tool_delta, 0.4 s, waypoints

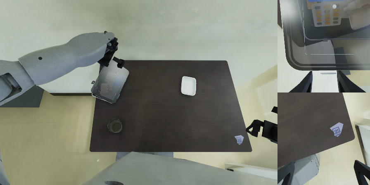R 527 621 55, 3 100 8, 92 0 -38, 89. L -200 666 451, -34 93 12, -35 -1 -94, 37. Base. Head 8 69. Camera 826, 0 93 37, 100 0 0

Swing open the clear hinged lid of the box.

R500500500500500500500 L497495499504501502503 B500500500
